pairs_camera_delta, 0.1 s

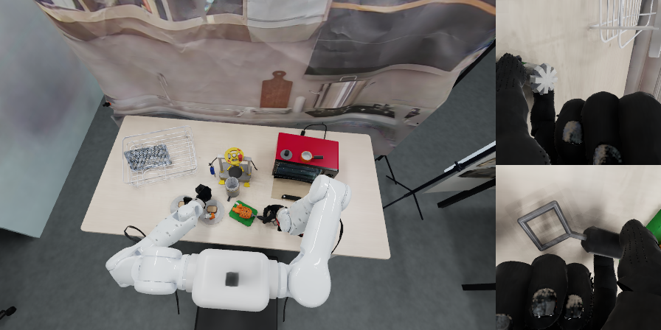R 84 282 1297, -79 50 37, -21 34 -92, 17, tips 0 -140 190, 5 -167 184, -4 -127 90, 6 -125 86, 10 -127 69. L -258 159 1368, -49 9 87, 55 -74 39, 15, tips -18 146 187, -15 162 177, -11 134 94, -1 132 79, 10 126 67. Camera 1305, 1 -46 -89

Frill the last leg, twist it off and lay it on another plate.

R: position x=+0 y=+0 z=+0 rotation rx=+0.0 ry=-0.1 rz=+0.0 grip=-16 thumb thumb_x=+0 thumb_y=+0 thumb_z=+0 index index_x=+0 index_y=+0 index_z=+0 little little_x=+0 little_y=+0 little_z=+0 | L: position x=+0 y=-7 z=-13 rotation rx=+0.0 ry=+0.1 rz=+0.1 grip=-15 thumb thumb_x=+0 thumb_y=+0 thumb_z=+0 ring ring_x=+0 ring_y=+0 ring_z=+0
